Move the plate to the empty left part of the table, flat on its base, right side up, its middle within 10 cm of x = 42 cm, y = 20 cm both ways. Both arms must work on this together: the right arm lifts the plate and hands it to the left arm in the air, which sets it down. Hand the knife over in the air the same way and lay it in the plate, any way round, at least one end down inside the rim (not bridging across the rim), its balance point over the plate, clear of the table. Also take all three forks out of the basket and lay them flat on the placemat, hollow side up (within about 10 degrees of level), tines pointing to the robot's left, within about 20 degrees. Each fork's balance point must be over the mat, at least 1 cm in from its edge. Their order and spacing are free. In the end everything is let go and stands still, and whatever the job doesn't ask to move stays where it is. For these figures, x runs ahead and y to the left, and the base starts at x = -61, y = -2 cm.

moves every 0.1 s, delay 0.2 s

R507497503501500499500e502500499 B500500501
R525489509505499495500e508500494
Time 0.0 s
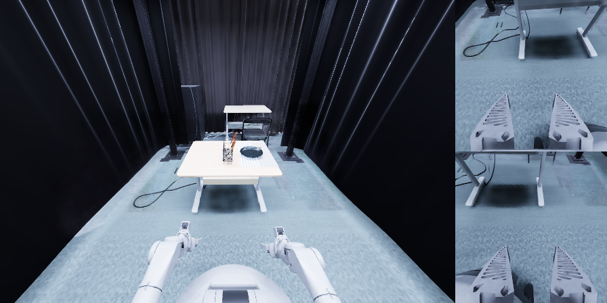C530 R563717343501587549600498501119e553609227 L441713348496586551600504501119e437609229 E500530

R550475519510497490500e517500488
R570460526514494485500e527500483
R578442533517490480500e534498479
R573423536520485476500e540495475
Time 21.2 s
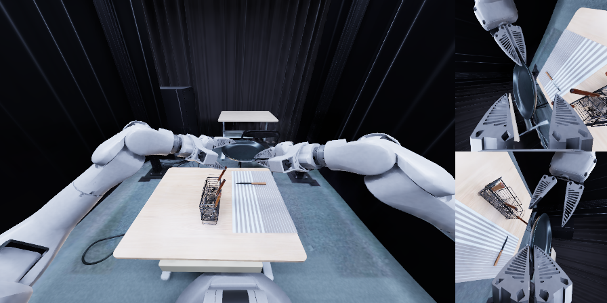C529 R532575371452551572472414542009e622578258 L503573376565550557462586467119e390567273 E500530

hold
hold
hold
hold
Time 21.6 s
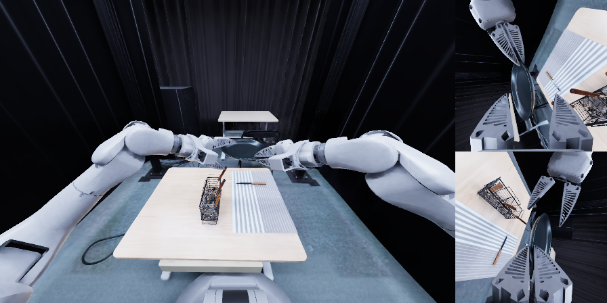C529 R532574371452551572472414542009e623577259 L503573376565550557462586467119e390567273 E500530

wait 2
L500500500500500500460
L500500500500500500460
L500500500500500500460
L500500500500500500460
L500500500500500500460
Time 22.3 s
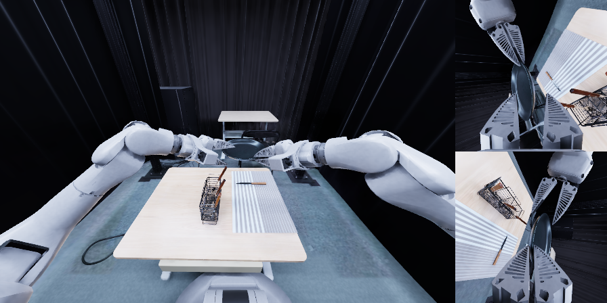C529 R532574371452550572472414542009e623577259 L503573376565550557462586467067e390567273 E500530

L500500500500500500460
L500500501500500500473
L500499501500500500491
L500499500500500500491
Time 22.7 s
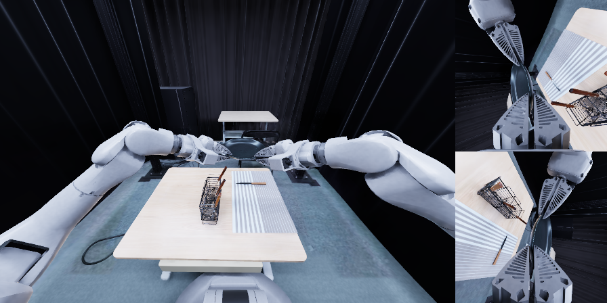C529 R532574371452550572472414542009e623577259 L503574376565551557462586467010e390567273 E500530

L500499500501500500491
hold
hold
hold
hold
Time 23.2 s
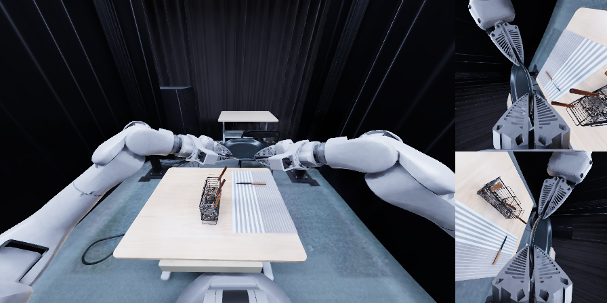C529 R532574372453550572472414542008e623577259 L503574376565551557462586467010e390567273 E500530

R501500499500500500540
R501499498500500500540
R501499497500500500540
R501500497500500500524
R500501497500500500515e505494496
R500501498500500500506e505494497
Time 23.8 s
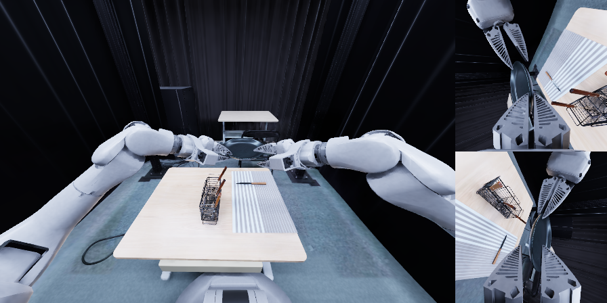C529 R533574371453550573472413541060e623577258 L503574376565550557462586467010e390567273 E500530

R501502499
hold
hold
hold
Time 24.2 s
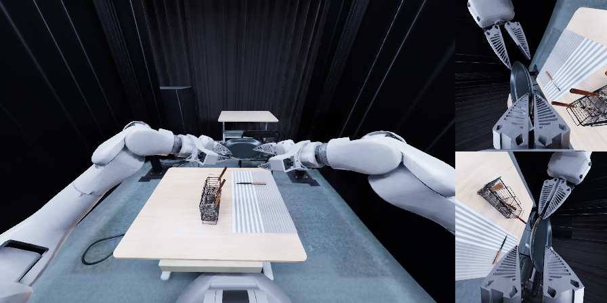C529 R532574371453550573472413541065e624576257 L503574376565550557462586467010e390567273 E500530

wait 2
L496499505500499499491e501503499
L486498517503496497491e502510492
L469500532506493494491e505521482
L449510540507490493491e507530470
L428530540505486494491e510535459
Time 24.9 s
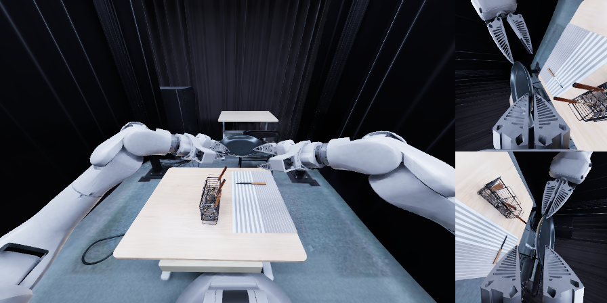C529 R533574371453550573472413541065e624576257 L496571384563544564467590471010e391571268 E500530

L409554530503484495491e512535448
L394580512499484497491e514532438
L387604487495484499491e516526431
L391617461491485501491e518519429
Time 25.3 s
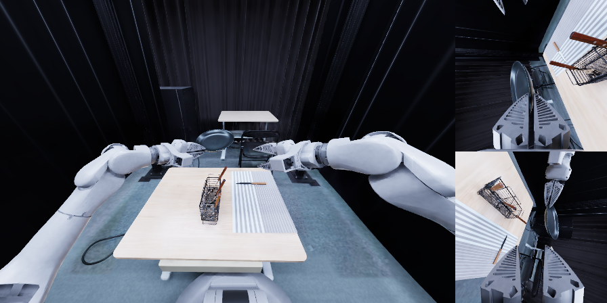C529 R533574371453550573472413541065e624576257 L458585398549534580478594474010e395582251 E500530

L442578466492492500491e512509456
L451574456491493500491e511504460
L438575444492492501491e513501454
L438583435489492501491e513498455
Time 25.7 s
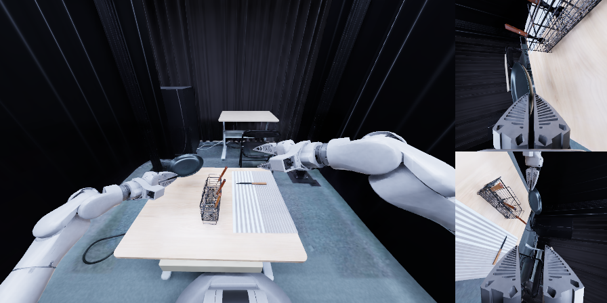C529 R532574371453550573472413541065e624576257 L425618386535542584481591463010e400587230 E500530

L470553452492496499491e509498471
L492522479497498499491e504499487
L501504495
L502500500
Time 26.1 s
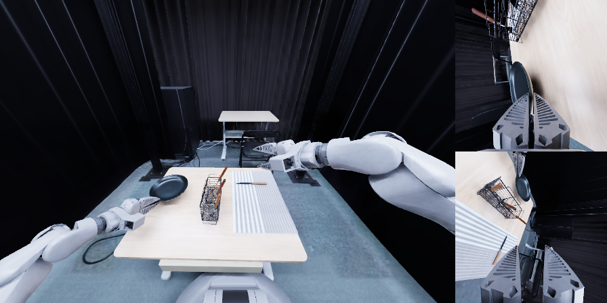C529 R532574371453550573472413541065e624576257 L407641367527551581482586452010e404587218 E500530

hold
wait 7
L500505500
L500511500
L500510499
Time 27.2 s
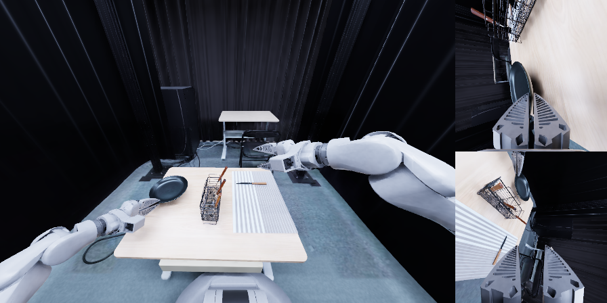C529 R532574371453550573472413541065e624576257 L408641368527550582483586452010e404587217 E500530

L501509500
L501511501
L500512500
L500509500
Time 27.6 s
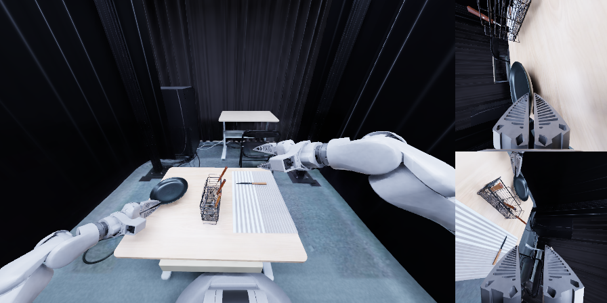C529 R532574371453550573472413541065e624576257 L408646367527551582484586452010e404588218 E500530

L500507500
L501505500
L501502501
L501501501
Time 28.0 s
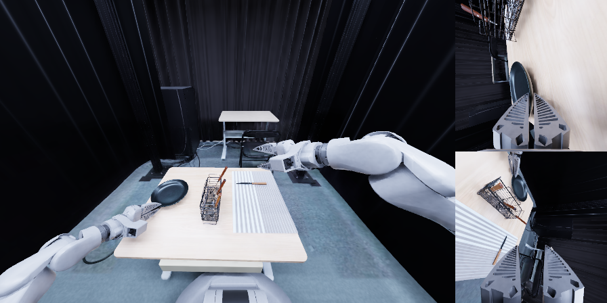C529 R532574371453550573472413541065e624576257 L408649367527551582484586452010e405588218 E500530

L500500501500501500514
L500499500500501500507
L500497500500501501514
L500498500499501501507
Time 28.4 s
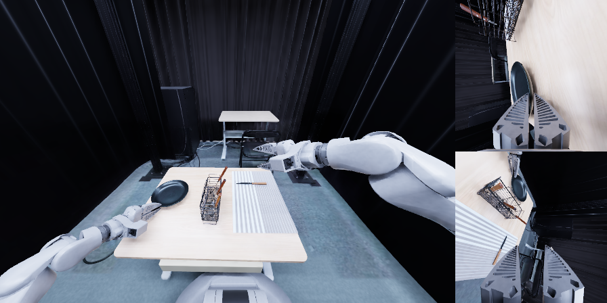C529 R532574371453550573472413541065e624576257 L408649368528550582484586452017e405588219 E500530

L498496495499500500506
L496494490
L497496490
L498496490500501501507
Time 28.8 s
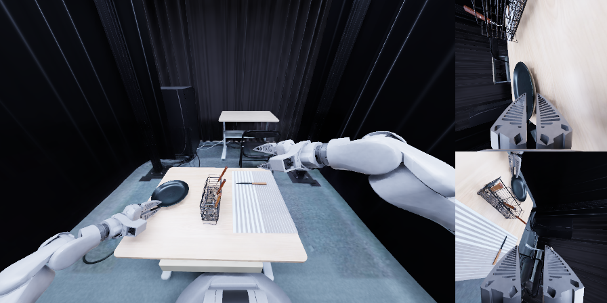C529 R532574371453550573472413541065e624576257 L407646367528550582484587453024e404588218 E500530

L497494489500501501506
L498496491
L499495492499500500511
L499492491498500500511
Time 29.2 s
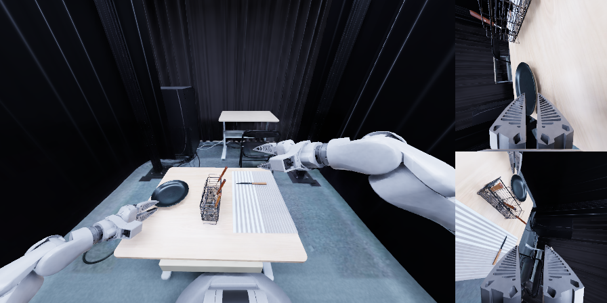C529 R532574371453550573472413541065e624576257 L406643364528549582483587453029e404586215 E500530

L498495493499500500507
L497495495499500501515
L498491495499500501514
L498493496499500501508
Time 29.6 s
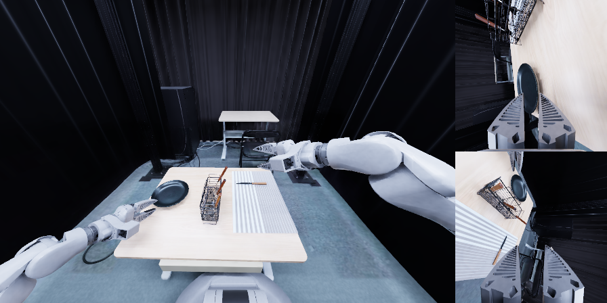C529 R532574371453550573472413541065e624576257 L406640362528550582484587453044e404585213 E500530

L498493496499500501516
L498490496499500500515
L498493497499500500509
L498499498
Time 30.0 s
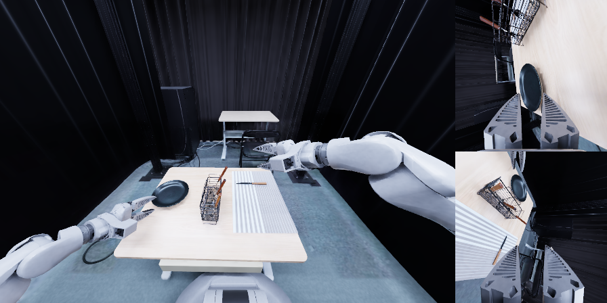C529 R532574371453550573472413541065e624576257 L406635361528550582484587453063e404584211 E500530

L498502498
L498502498
L498502498
L499502499
hold
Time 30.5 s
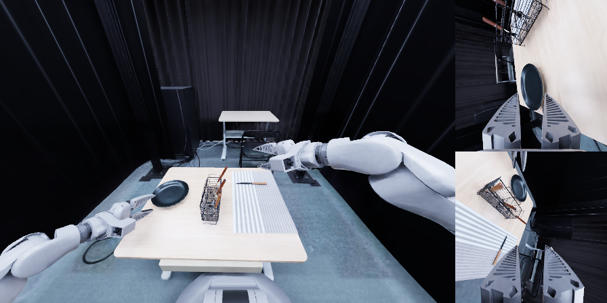C529 R532574371453550573472413541065e624576257 L406634360528550582484586453065e403583211 E500530

hold
R500501502499500500500e500500502
R501506506497501502500e498501505
R503512512495502503500e496504508
R505517518493502504500e494505512
R504522523491502506500e492506517
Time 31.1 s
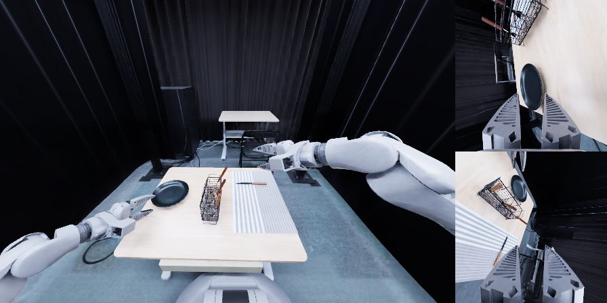C529 R533577373452552571474415545065e623577260 L406634360528550582484586452065e403583211 E500530

R502527526489503506500e490506521
R499531527487503506500e489505526
R498532529486502507500e488503529
R496536530486502506500e486502531
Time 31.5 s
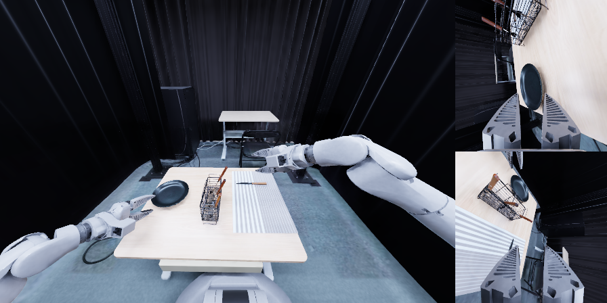C529 R533590381450560563482422560065e619579267 L406635360528550582484586452065e403583211 E500530

R492539527485502504500e485499534
R490540525484501503500e485495537
R493538525485502502500e485491538
R495537523486502500500e486487537
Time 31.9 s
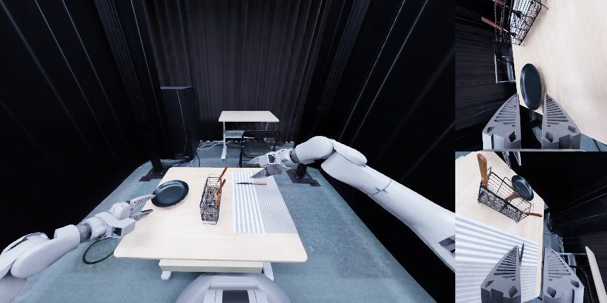C529 R529610389447570548489438578065e614579279 L406635360528550582484586452065e403583211 E500530

R499536521486502497500e485483538
R507532522487502495500e486479538
R514527522488503494500e487477535
R523521522490504493500e489475532
